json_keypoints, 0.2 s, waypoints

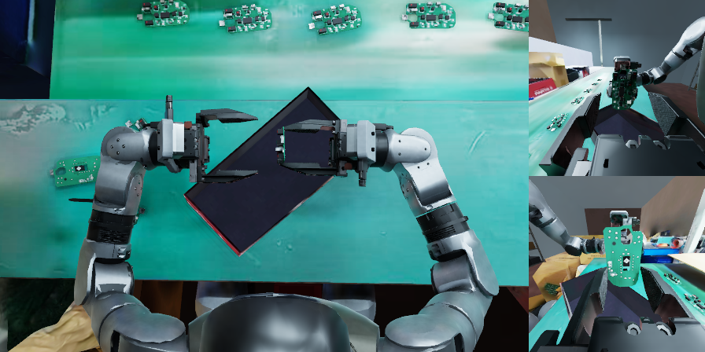R 248 -7 150, 3 99 13, 100 -3 -1, 43. L 247 45 175, 1 -99 13, -100 -1 1, 66. Camera 154 -2 849, 8 4 -100, 0 -100 -4
{"right": {"points": [243.7, -126.0, 134.0, 216.0, -6.1, 150.5, 279.1, -8.0, 149.6]}, "left": {"points": [246.0, 164.1, 159.3, 203.9, 44.9, 175.4, 290.0, 45.4, 174.5]}}

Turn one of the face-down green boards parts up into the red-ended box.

{"right": {"points": [243.7, -126.0, 133.8, 221.2, -6.3, 150.2, 273.8, -7.9, 149.5]}, "left": {"points": [244.5, 136.8, 170.6, 201.8, 17.3, 182.2, 287.4, 17.7, 185.0]}}
